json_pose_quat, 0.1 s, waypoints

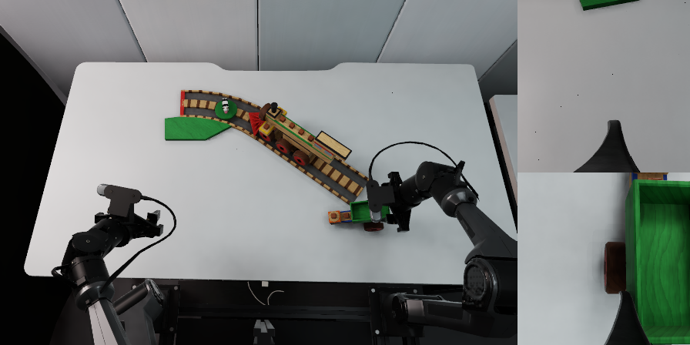R 240 -276 96, 0 15 -99, 100 4 0, 52. L 199 313 175, 57 -9 -81, -17 -98 -1, 60. Camera -5 37 954, 37 1 -93, 2 -100 0
{"right": {"position": [0.240, -0.276, 0.096], "rotation": [0.053, -0.689, -0.721, -0.054], "gripper": 0.052}, "left": {"position": [0.199, 0.313, 0.175], "rotation": [0.023, 0.949, -0.084, 0.303], "gripper": 0.060}}

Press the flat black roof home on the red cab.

{"right": {"position": [0.238, -0.276, 0.100], "rotation": [0.057, -0.688, -0.721, -0.054], "gripper": 0.036}, "left": {"position": [0.205, 0.311, 0.181], "rotation": [0.028, 0.949, -0.086, 0.301], "gripper": 0.032}}
